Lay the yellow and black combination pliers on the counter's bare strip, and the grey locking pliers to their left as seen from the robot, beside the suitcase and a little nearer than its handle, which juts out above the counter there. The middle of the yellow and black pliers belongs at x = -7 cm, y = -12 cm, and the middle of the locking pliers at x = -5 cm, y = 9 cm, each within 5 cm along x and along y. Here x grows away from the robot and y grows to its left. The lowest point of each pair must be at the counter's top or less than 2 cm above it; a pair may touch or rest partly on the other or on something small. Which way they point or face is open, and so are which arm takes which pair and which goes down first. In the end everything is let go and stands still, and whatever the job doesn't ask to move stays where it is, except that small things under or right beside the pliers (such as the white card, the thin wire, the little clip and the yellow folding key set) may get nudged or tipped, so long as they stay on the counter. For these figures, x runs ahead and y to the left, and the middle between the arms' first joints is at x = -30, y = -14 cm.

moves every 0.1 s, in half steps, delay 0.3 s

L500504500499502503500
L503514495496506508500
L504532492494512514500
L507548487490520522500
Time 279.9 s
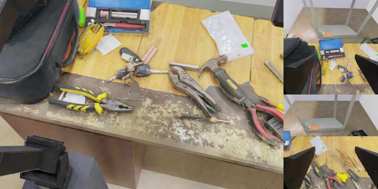C561 R583608353519564574597500475087 L472607381520564574597498475087

L507562483486526530500
L509572476485532532500
L507584470482538537500
L508586464479544538500
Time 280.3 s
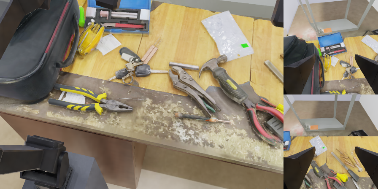C561 R583608353519564574597500475087 L473614379520570569594507465087

L505588456477548541500
L503590451477552539500
L500590446476556537500
L496586440475558535500
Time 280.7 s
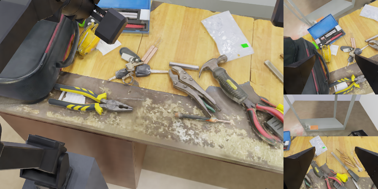C561 R583608353519564574597500475087 L475630373518583553576522439087

L495580437474558531500
L492572435475558527500
L491564438476556524500
L490558440478552522500
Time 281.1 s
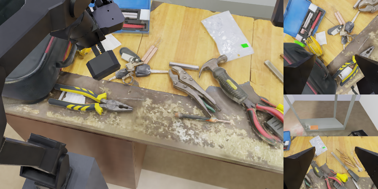C561 R583608353519564574597500475087 L474650359511595529535523409087

L489548445478546517500
L489538451479540513500
L489530459484534509500
L492522469487526506500
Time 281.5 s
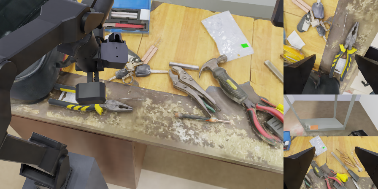C561 R583608353519564574597500475087 L472661347504599510497510400087

L495512483493514504500
L498504492497504503500
hold
hold
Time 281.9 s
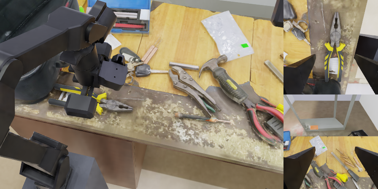C561 R583608353519564574597500475087 L471665341500600500480500402087

hold
hold
L499512503502502499474
L497522505502500499474
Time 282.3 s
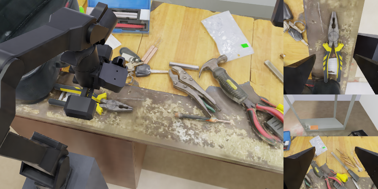C561 R583608353519564574597500475087 L471666341499600499479499402087

L495528506502500499487
L497528505500500500509
L496530501
L498528501
L500524500
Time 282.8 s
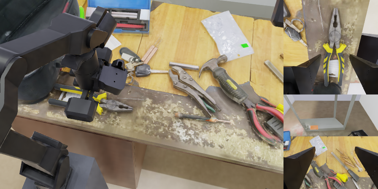C561 R583608353519564574597500475087 L470671342499600500479500402060

L500520500
L500514500
L500510500
L500504500502500499460
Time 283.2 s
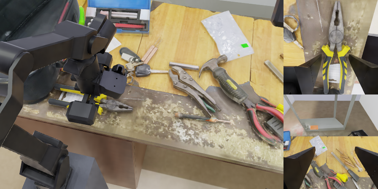C561 R583608353519564574597500475087 L470675342499600500479500402059

L500502500502500499460
L500500500500500500460
L499500498498500501460
L500500500500500500460
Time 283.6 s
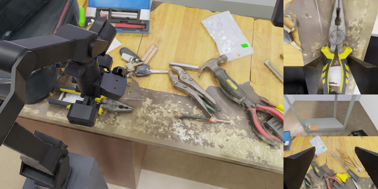C561 R583608353519564574597500475087 L470677342500600501479501402044

L502500499500500500460
L501494497
L500486500
L504476501
L506472500
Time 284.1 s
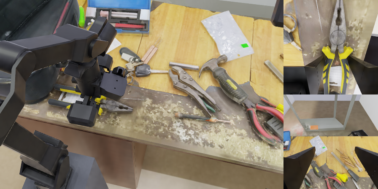C561 R583608353519564574597500475087 L470677342499600501478501402044

L510472499
L513472500
L508482499
L510482499
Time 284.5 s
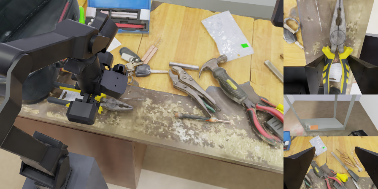C561 R583608353519564574597500475087 L471672341499600500478500402044

L514478498
L513480500
L505492503
L503498501
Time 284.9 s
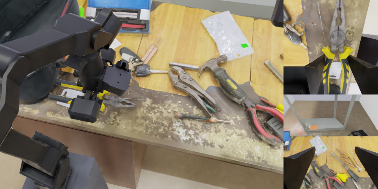C561 R583608353519564574597500475087 L473668341499600501478500402044

hold
hold
hold
hold
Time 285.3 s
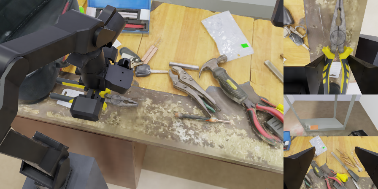C561 R583608353519564574597500475087 L474667341499600500478500402044

L509498501500502500490
L534500500500510500490
L568502497500520500490
L597504488500526500490
L612506475502530499490
L616508461499530498490
L607512454499528498490
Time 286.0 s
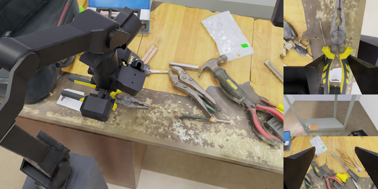C561 R583608353519564574597500475087 L485667340499600500467500406044

L584510454500522500490
L552506467500514500490
L521504487500506500490
L506502498
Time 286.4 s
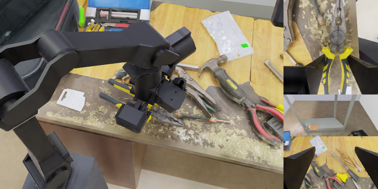C561 R583608353519564574597500475087 L506669331500600501449500414044

hold
hold
hold
hold
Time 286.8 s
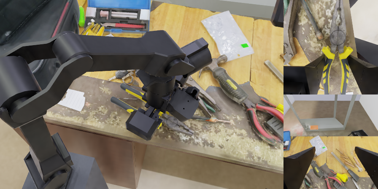C561 R583608353519564574597500475087 L509670330499600501447500415044

L500508500
L501516502
L499522503
L499520503
L498518501
L500518500
L499514498
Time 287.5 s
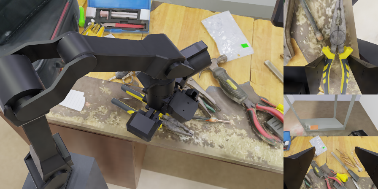C561 R583608353519564574597500475087 L509673330500600501447500415044

L500510500
L499506498500500500514
L500504500500500500512
L497500499500500500512
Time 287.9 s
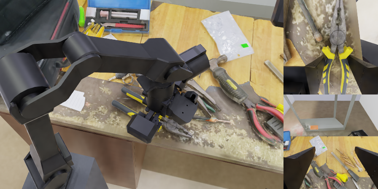C561 R583608353519564574597500475087 L509676330499600501447500415044

L498494501
L499484498
L499474498
L498482501
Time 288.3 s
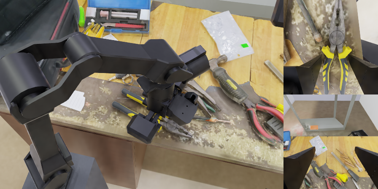C561 R583608353519564574597500475087 L509676330500600501447501415054

L498482501
L499476498
L499482498
L498484501
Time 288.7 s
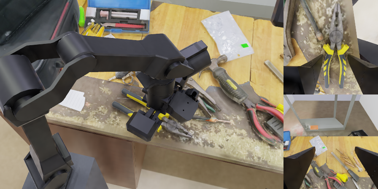C561 R583608353519564574597500475087 L509672330500600501447501415054

L501478502
L500482500
L497494499
hold
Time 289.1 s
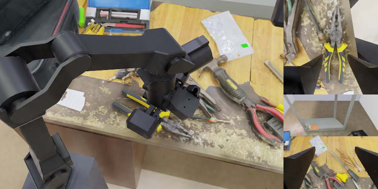C561 R583608353519564574597500475087 L509667331500600501447501415054

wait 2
L505500503498502501500
L522496516500508500500
L544492532500516500500
L561490546500520500500
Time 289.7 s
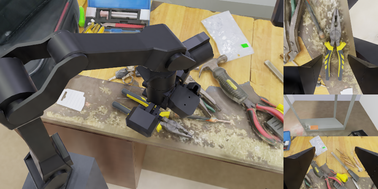C561 R583608353519564574597500475087 L509666330500600501447501415054

L569492552501524502500
L571498557501526502500
L568504556501526502500
L560508550500524500500
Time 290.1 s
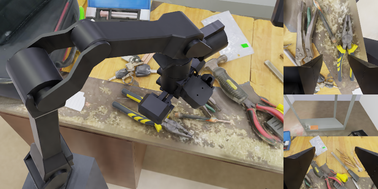C561 R583608353519564574597500475087 L518665337500600501438501421054

L546508538500518500500
L526506523500512500500
L511504509
hold
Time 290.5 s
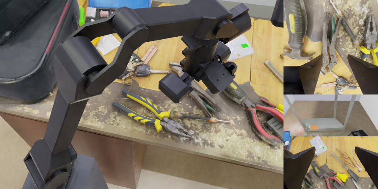C561 R583608353519564574597500475087 L531666348499600501426500433054

hold
hold
hold
L499512498
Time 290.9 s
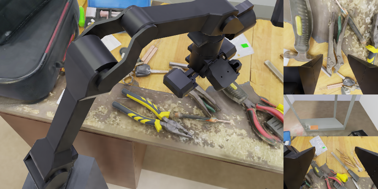C561 R583608353519564574597500475087 L534667350499600501423500436054

L502520499
L500528500
L502526499
L502526499
L499526498
L498524501
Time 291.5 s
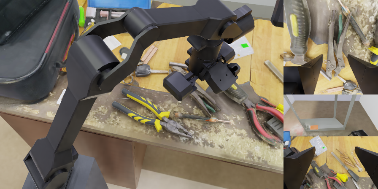C561 R583608353519564574597500475087 L534670350499600501423500436054

L500520500
L499514498
L499510498
L500506500499498498460
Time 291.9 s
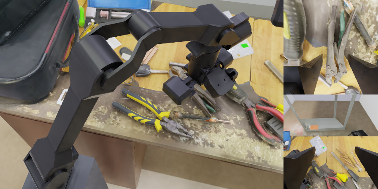C561 R583608353519564574597500475087 L534675350499600501423500436054

L500502500499498498460
L500502500500500500460
L499500498500500500466
L500500500500500500466
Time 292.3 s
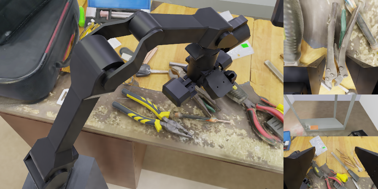C561 R583608353519564574597500475087 L534677350500600501423500436035

L500500500500500500466
L500492500
L500486500
L500478500
L501472502
L499470503
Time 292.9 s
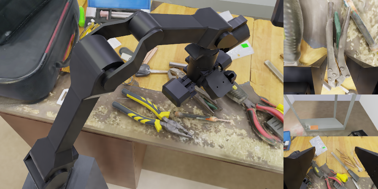C561 R583608353519564574597500475087 L533676349499600501423500436035

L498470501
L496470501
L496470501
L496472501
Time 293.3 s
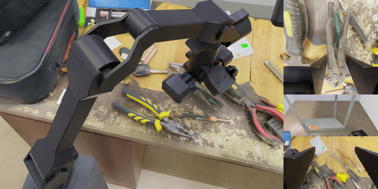C561 R583608353519564574597500475087 L533671350499600501424500435035

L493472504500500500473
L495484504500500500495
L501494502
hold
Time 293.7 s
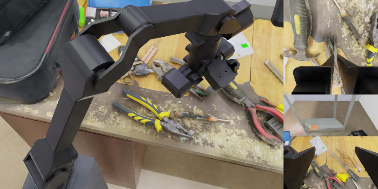C561 R583608353519564574597500475087 L532666350500600501424500435003

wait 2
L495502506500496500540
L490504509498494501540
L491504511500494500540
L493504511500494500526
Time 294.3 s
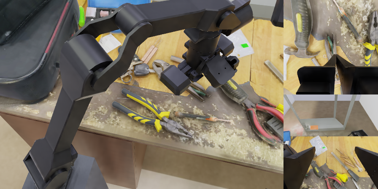C561 R583608353519564574597500475087 L532664350500600501424500435004

L492504509500494500508
L490502509500494500505
L492502509501494502500
L496500508
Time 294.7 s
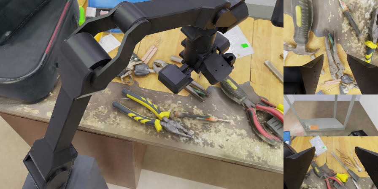C561 R583608353519564574597500475087 L530665353500600501427500432057

L496502508500496500500
L494504508
L492502509500496500500
L494504506500496500500
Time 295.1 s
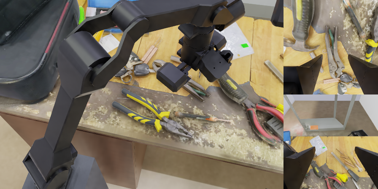C561 R583608353519564574597500475087 L529665354499600501429500430056

L495502506500496500500
L495502506500496500500
L495502506
L494502506500496500500
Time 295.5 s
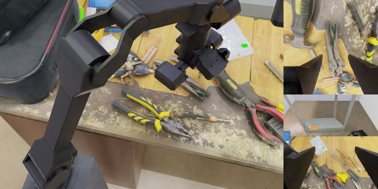C561 R583608353519564574597500475087 L528666356499600501431500428056

L496502508500494500500
L495502506
L497502505
hold
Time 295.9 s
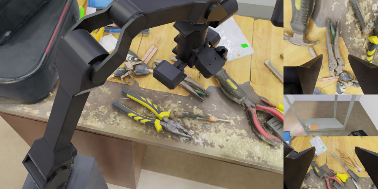C561 R583608353519564574597500475087 L527666357499600501432500426056

hold
hold
hold
L502510499500498500495
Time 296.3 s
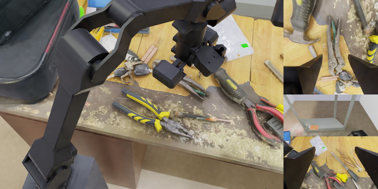C561 R583608353519564574597500475087 L526666357499600500434500425056

L504520499500496500495
L503528497
L501528497
L502528499
L500528500
L499524498
